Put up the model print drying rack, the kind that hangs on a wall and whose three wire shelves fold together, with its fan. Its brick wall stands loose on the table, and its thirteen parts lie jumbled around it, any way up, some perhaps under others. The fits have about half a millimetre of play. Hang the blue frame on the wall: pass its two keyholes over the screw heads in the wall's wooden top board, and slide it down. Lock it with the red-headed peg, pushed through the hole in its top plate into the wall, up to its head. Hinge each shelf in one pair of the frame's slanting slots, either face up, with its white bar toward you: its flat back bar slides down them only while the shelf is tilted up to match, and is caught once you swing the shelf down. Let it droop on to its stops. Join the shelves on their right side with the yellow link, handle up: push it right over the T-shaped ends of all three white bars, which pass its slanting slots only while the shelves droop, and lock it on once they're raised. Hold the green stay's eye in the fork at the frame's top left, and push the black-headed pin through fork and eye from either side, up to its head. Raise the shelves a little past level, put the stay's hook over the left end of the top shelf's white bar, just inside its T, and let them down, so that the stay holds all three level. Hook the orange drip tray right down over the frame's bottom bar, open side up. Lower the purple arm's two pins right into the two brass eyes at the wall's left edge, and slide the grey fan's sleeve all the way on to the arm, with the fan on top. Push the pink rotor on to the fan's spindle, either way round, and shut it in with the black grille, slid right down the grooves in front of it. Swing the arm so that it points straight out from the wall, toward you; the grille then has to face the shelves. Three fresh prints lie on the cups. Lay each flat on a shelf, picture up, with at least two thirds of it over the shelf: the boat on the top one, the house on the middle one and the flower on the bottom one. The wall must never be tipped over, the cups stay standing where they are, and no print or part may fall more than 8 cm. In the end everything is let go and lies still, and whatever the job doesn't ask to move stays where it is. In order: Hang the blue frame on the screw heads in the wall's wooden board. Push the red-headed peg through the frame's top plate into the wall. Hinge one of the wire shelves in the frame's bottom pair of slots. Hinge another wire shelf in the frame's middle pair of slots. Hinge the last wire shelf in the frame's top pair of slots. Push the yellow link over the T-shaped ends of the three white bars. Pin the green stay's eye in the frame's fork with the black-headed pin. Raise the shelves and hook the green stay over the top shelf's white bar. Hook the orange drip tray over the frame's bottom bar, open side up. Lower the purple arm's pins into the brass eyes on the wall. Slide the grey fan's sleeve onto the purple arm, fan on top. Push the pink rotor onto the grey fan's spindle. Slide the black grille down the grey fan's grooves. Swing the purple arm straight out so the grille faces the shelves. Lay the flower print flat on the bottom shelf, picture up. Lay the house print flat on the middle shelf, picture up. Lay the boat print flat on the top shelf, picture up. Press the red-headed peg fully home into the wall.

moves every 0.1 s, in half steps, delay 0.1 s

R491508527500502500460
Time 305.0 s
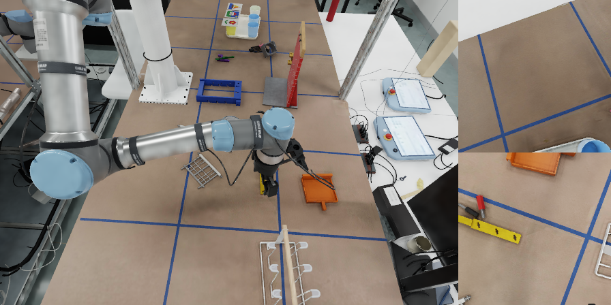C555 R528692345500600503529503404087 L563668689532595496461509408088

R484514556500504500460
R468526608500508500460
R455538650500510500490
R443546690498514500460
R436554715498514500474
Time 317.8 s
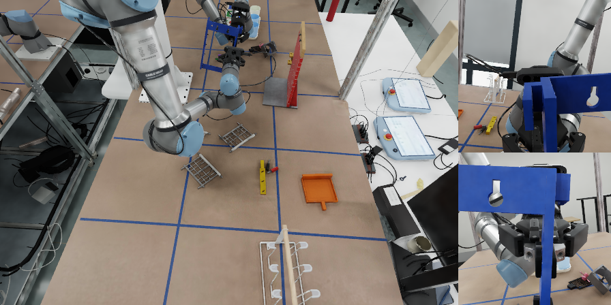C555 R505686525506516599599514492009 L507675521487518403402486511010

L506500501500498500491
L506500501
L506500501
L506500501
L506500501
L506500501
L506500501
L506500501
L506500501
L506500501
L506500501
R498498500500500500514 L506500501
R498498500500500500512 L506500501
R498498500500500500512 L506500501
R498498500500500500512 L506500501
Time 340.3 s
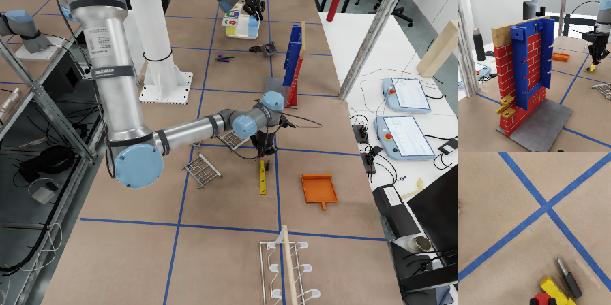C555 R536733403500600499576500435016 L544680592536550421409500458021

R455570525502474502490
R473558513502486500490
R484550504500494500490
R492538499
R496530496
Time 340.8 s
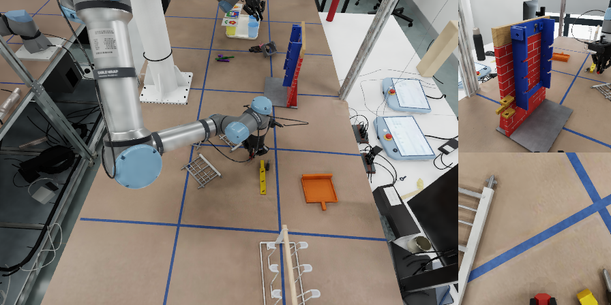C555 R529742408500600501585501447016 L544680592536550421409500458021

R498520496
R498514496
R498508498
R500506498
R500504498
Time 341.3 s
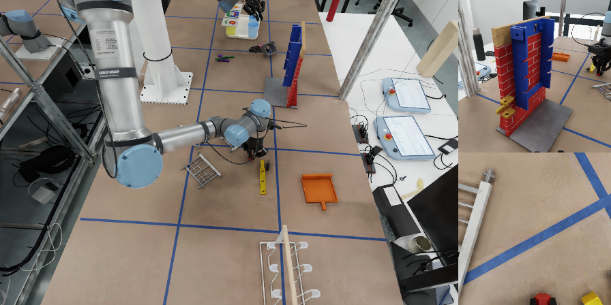C555 R528745408500600500585500447016 L544680592536550421409500458021

hold
hold
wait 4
R500500500500500500514
R500500500500500500514
R500500500500500500514
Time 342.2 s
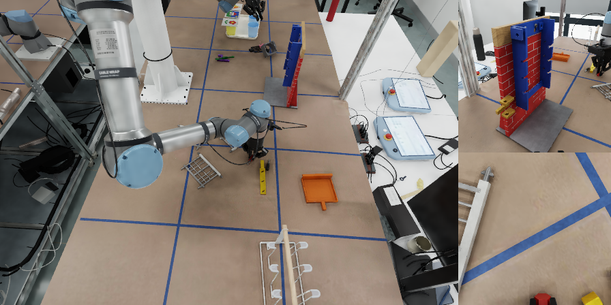C555 R528745407500600500585500447016 L544680592536550421409500458021

R500500500500500500514
R500500500500500500509
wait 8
R500498500
R500480500
R500460500
R500446502498506502500
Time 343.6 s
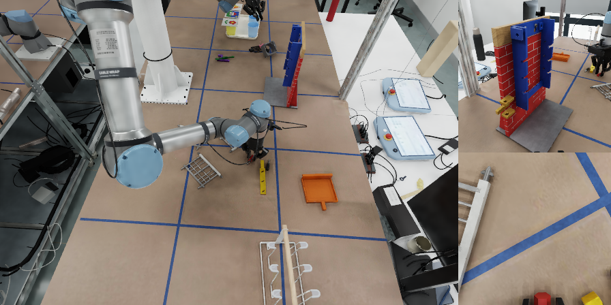C555 R528745407500600500585500447030 L544680592536550421409500458021

R502438500496514502500
R502448500494526503500
R502460502492536503500
R505472506488550503510
R505480506486560504510
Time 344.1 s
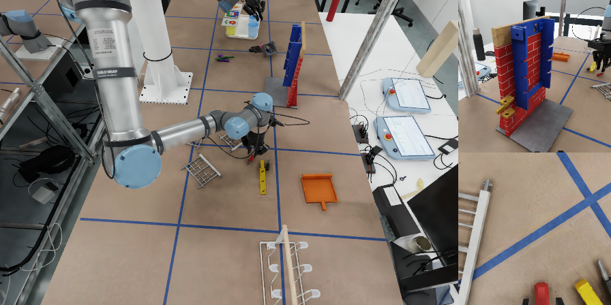C555 R528738407498600498579500439030 L544680592536550421409500458021

R507488507478582502510
R507494509472598503510
R507498511466618500500
R508502513460632499500
R508504513455640493500
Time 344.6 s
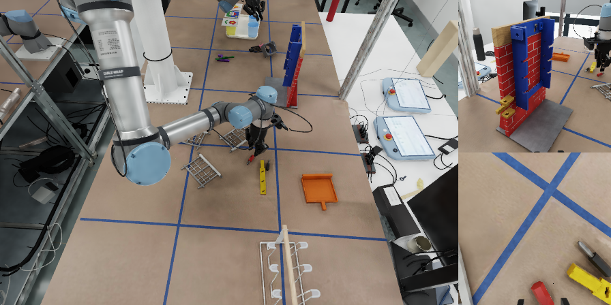C555 R529736409493599488546492411040 L544680592536550421409500458021

R508506513450646490500
R508506513446646484500
R508506513441646481500
R508504515439642475500
R508504515434640469500
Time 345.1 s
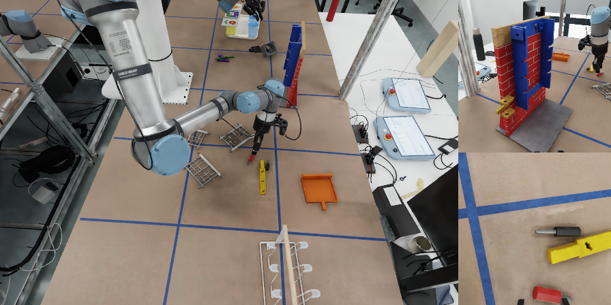C555 R530737410483594471473467409040 L544680592536550421409500458021

R508504515431638464500
R508504515427636460500
R508504515422632455500
R508504515420628451500
R508504515417622447500
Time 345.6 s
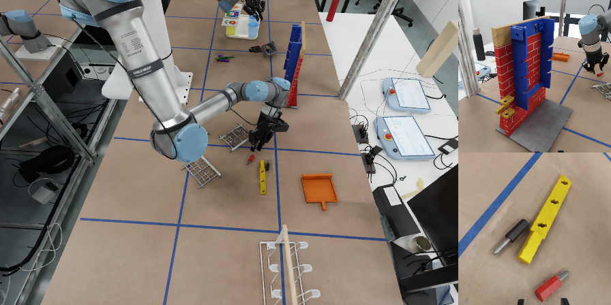C555 R532738412472585455417455466040 L544680592536550421409500458021

R510504515415618443500
R508502515419604445500
R508502513423592446500
R505500511437572457500
R505500509450554465500
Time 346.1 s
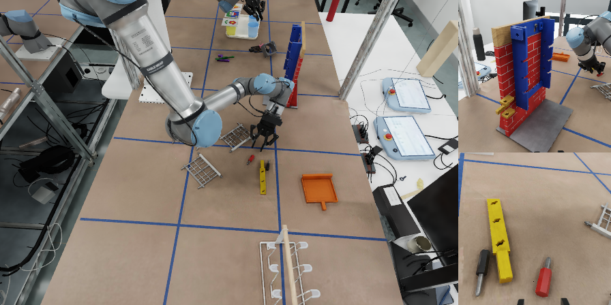C555 R533739414463571440408481535040 L544680592536550421409500458021

R503500506467534478500
R502500504480520486500
R500500502489510493500
R500500502496506496500
hold
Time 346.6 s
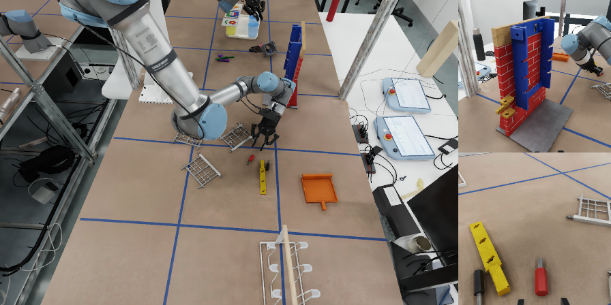C555 R533739415459565436415499553040 L544680592536550421409500458021

hold
hold
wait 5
R500500498498498498500
hold
hold
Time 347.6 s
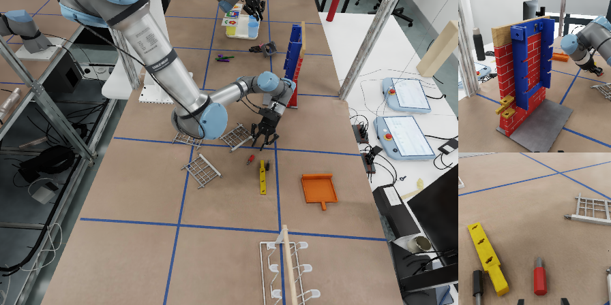C555 R533739415459565436416500554040 L544680592536550421409500458021

hold
R496502498
hold
hold
hold
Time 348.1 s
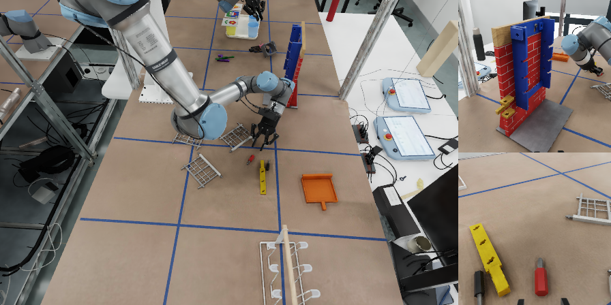C555 R533739415460565435415501553040 L544680592536550421409500458021

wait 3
R495502491
R488504479
R483508472
R480508466
R482510470
R483510474
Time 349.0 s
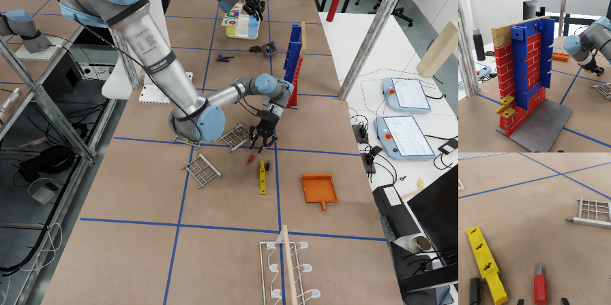C555 R531740412460564435416501554040 L544680592536550421409500458021

R485512478
R488514481
R490514483
R490516483
R490516485
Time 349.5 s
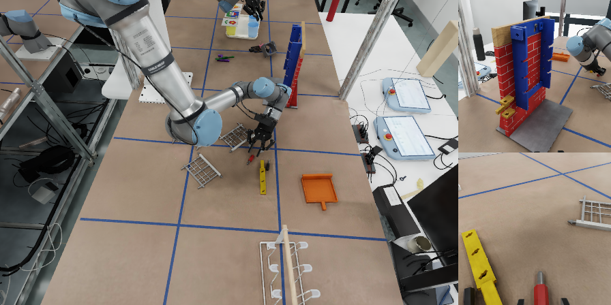C555 R529741409460564435416501554040 L544680592536550421409500458021

R490516485
R490516485
R490516485
R493512489500500500460
R495508493500500500460
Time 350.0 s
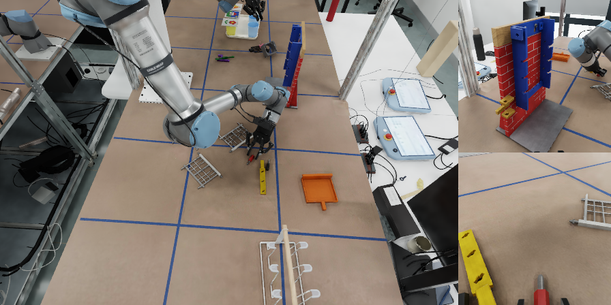C555 R528744406460564435416501554040 L544680592536550421409500458021

R498504496500500500460
hold
R500502500500500500474
R500502500500500500483
R500502500500500500483
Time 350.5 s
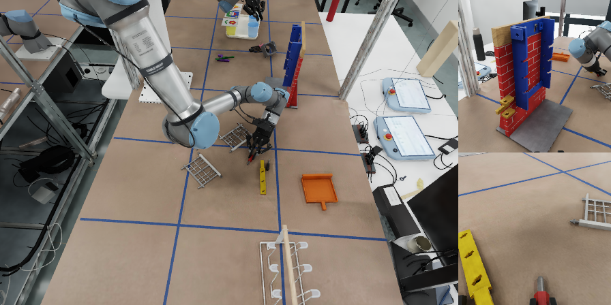C555 R527744406460564435416501554016 L544680592536550421409500458021

R500502500500500500483
hold
hold
hold
hold
R500500500
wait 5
R500484500
R500466500
R500438500
R502416500
R504426498
R504444498
R504466498
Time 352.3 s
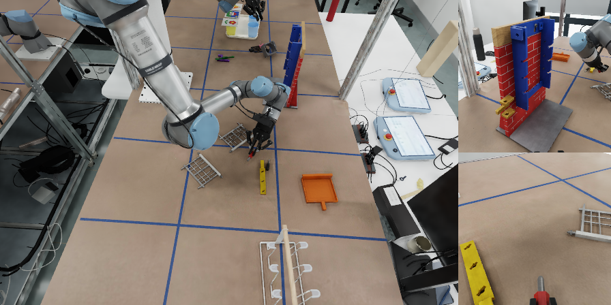C555 R527737406459564435416501554016 L544680592536550421409500458021

R504482498
R504490498
hold
hold
R500506500
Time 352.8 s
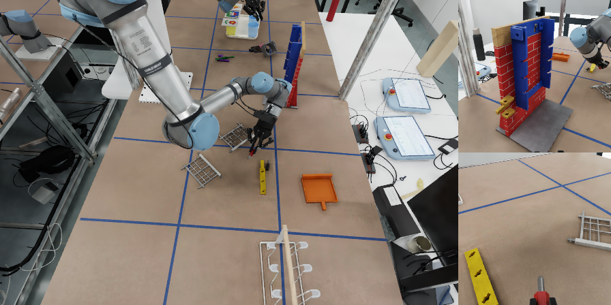C555 R527733406459564435416501554016 L544680592536550421409500458021

R500506500
R500506500
R498506500
R498504500
hold
hold
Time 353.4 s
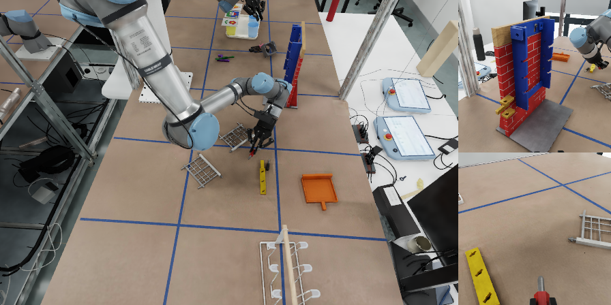C555 R528733405460564435416501554016 L544680592536550421409500458021

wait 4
R493484523497490508490
R483470546494480517490
R480444585487462530490
R479424617482450540490
R484406641478438551490
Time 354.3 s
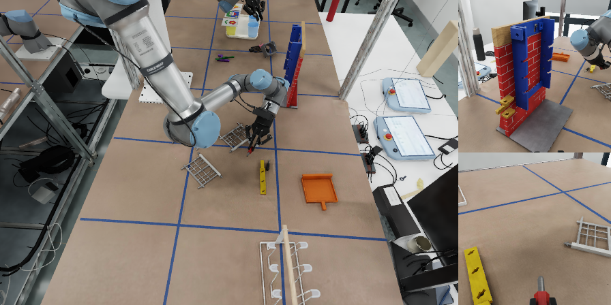C555 R525731410460560430412497547016 L544680592536550421409500458021

R492396656474432557490
R501390665473428559490
R509386670471426562490
R520386673471426562490
R526384674471426564490
